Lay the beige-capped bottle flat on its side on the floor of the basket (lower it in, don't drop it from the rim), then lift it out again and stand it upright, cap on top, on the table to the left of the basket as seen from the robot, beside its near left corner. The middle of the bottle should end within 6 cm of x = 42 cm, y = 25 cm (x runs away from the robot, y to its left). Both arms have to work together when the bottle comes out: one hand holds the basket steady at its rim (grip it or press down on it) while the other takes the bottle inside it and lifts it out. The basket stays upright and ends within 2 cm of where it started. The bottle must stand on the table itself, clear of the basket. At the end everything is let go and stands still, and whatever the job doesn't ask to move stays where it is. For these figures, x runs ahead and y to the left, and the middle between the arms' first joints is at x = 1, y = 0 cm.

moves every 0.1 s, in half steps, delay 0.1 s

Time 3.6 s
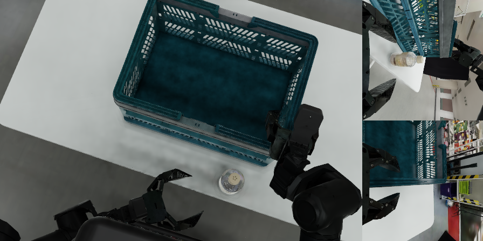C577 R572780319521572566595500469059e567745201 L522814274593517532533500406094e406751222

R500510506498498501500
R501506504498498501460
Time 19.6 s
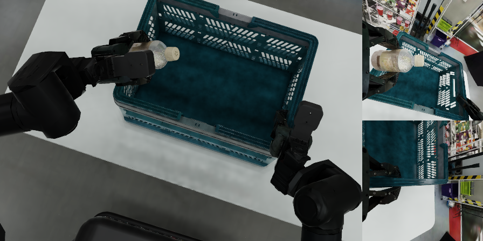C577 R572781320521573565595500470019e569744203 L485753347549574546517544412053e387717281

L433488490501482466500
L427496491501482466500
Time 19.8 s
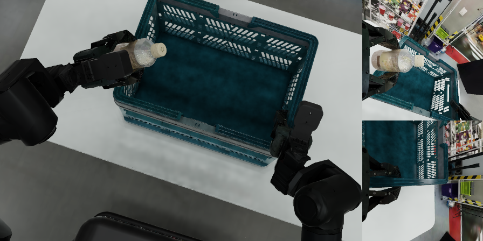C577 R572781320521573565595500470019e569744203 L479751346555566551529542414053e380721270

L426514489500482469500
L426524487500484471500e455506374
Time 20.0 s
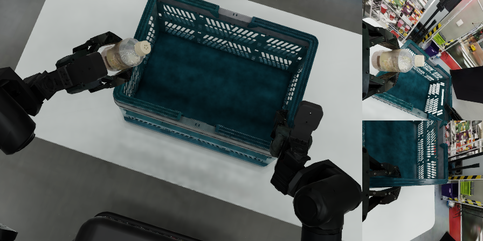C577 R572781320521573565595500470019e569744203 L472750346560558555539539416053e374723257

L445524488499490480500e471498410
L447534490497490482500
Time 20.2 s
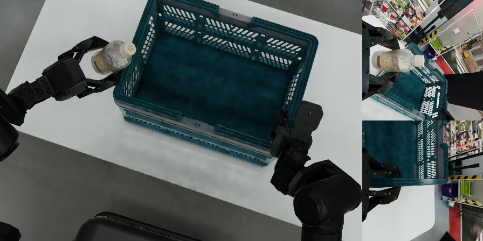C577 R572781320521573565595500470019e569744203 L465752344563552558546535418053e370724245

L449538487500490477500
L440550486496488478500
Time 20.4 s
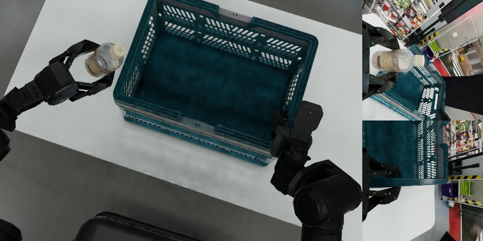C577 R572781320521573565595500470019e569744203 L461754344565547560551531420053e369725237

L448556483499488480500
L458560485502486479500
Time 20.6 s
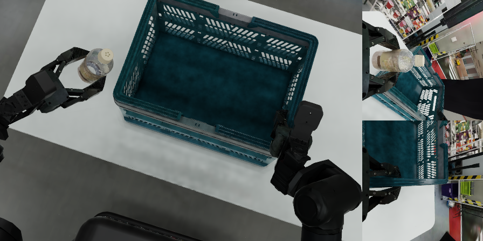C577 R572781320521573565595500470019e569744203 L455759342566542562557527422053e370727228

L464566481499486480500
L474568480499486480500
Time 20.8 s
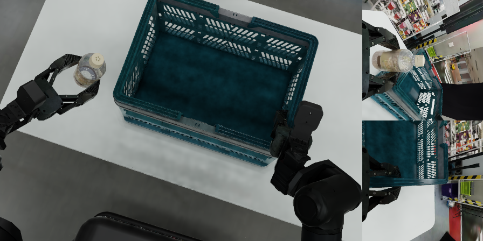C577 R572781320521573565595500470019e569744203 L451765341566536566563523425053e373729221

L483570482501484481500
L486574481501484481500
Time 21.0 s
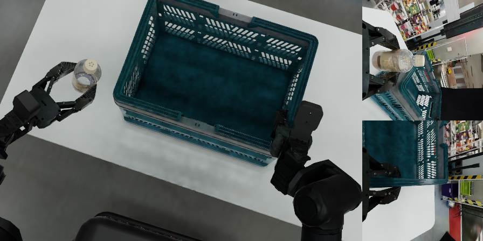C577 R572781320521573565595500470019e569744203 L448771340564531570568519429053e377732216

L493572481501484481500
L497574482503484481500
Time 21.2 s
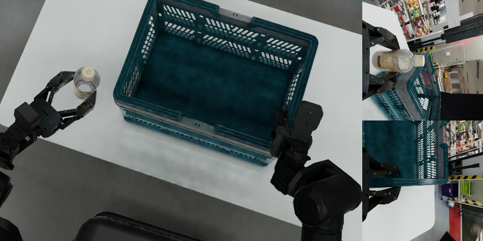C577 R572781320521573565595500470019e569744203 L446779338562526574573514434053e382735212

L503572482503484482500
L503550489501490489500
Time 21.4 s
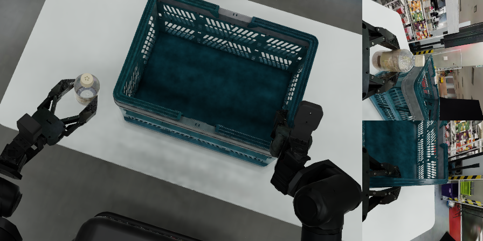C577 R572781320521573565595500470019e569744203 L446786336559520578578510438053e387739210

L506546490501492489500
L502554493503488487500
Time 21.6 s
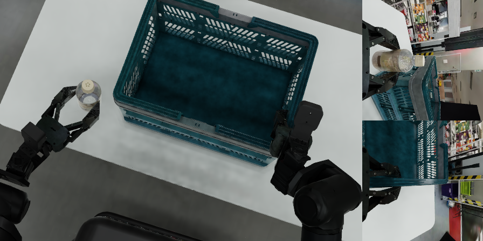C577 R572781320521573565595500470019e569744203 L446791335557518580581508442053e392742209

L506576486500486485500
L506548492502492491500e517516524
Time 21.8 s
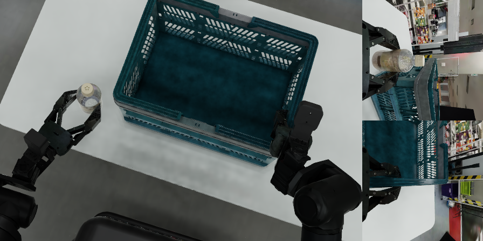C577 R572781320521573565595500470019e569744203 L446797334553514583584504446053e397744210

L507548496501496496500e508514535
L508558498503496495500
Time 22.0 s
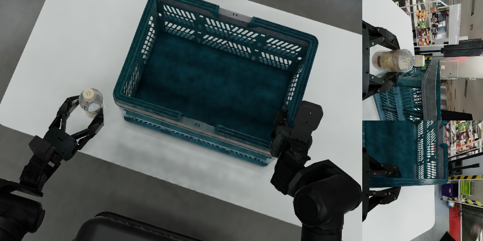C577 R572781320521573565595500470019e569744203 L446802333551513585586502448053e400746213

L512574492498496494500
L512564497
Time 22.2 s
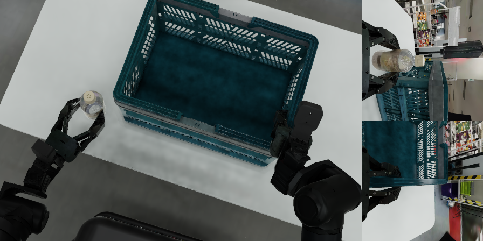C577 R572781320521573565595500470019e569744203 L446809333550511586586501450053e403749217

L507552502e530516564
L507538502e522512558
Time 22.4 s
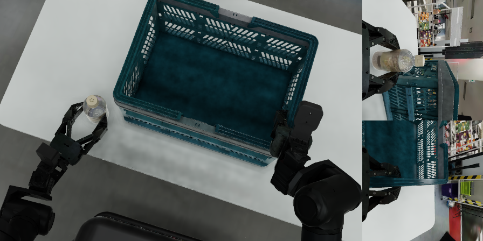C577 R572781320521573565595500470019e569744203 L446815332549511586587500450053e407751222

L508530500
R500500500500500500539 L504514501501500498514
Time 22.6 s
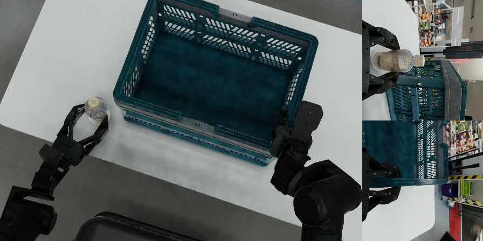C577 R572781320521573565595500470019e569744203 L446819333550511586587501450053e409752227

R500500500500500500539 L507502502501500498513
R500500500500500500531 L505498503500500500510
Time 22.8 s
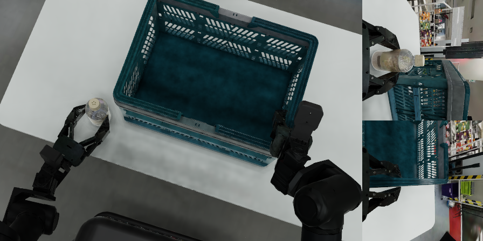C577 R572782320521573565595500469035e569744203 L447820332550511586587500450059e411752229

R500500500500500500513 L504498501
L503502497
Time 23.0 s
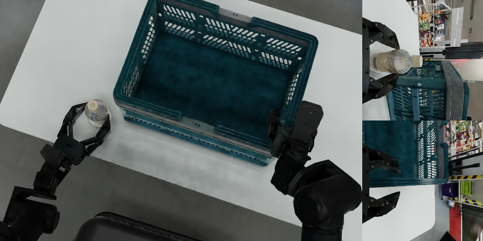C577 R572782320521573565595500469054e569744203 L447820333549510587587500451065e411752229

L503504495
L503502497
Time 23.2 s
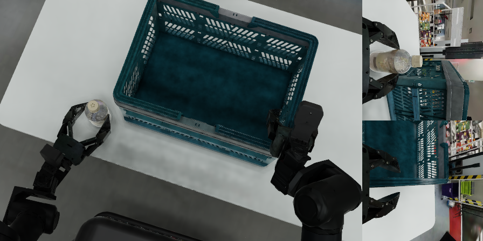C577 R572782320521573565595500469056e569744203 L447820333549510586587500450065e411752229

hold
R496486493 L491498482500500500521
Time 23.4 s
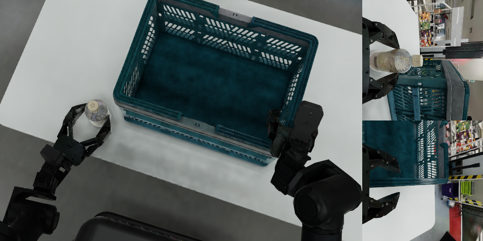C577 R572782320521573565595500469056e568744203 L447820333549511586587500450065e411752229

R494474487 L479496462500500500521
R493462483 L466492445500498500516
